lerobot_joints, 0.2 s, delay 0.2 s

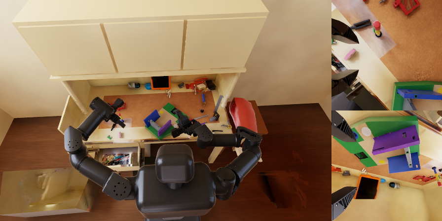R joints 108 -127 -92 -140 22 59 37, 497 -56 165, 72 38 -57, 51 27 82, 94. L joints -107 59 -103 -90 64 74 -39, 492 346 106, 8 -21 -97, -64 -76 12, 60. Camera -165 36 1249, 55 -2 -83, -5 -100 -1
{"right_j1.pos": 107.6, "right_j2.pos": -126.9, "right_j3.pos": -92.4, "right_j4.pos": -139.7, "right_j5.pos": 21.5, "right_j6.pos": 58.6, "right_j7.pos": 36.7, "right_grip.pos": 100, "left_j1.pos": -107.1, "left_j2.pos": 58.7, "left_j3.pos": -103.3, "left_j4.pos": -89.9, "left_j5.pos": 63.9, "left_j6.pos": 74.2, "left_j7.pos": -38.9, "left_grip.pos": 63}

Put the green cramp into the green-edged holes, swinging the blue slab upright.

{"right_j1.pos": 107.6, "right_j2.pos": -126.9, "right_j3.pos": -92.4, "right_j4.pos": -139.7, "right_j5.pos": 21.5, "right_j6.pos": 58.6, "right_j7.pos": 36.7, "right_grip.pos": 100, "left_j1.pos": -109.1, "left_j2.pos": 63.0, "left_j3.pos": -110.7, "left_j4.pos": -92.9, "left_j5.pos": 51.4, "left_j6.pos": 77.1, "left_j7.pos": -44.3, "left_grip.pos": 64}
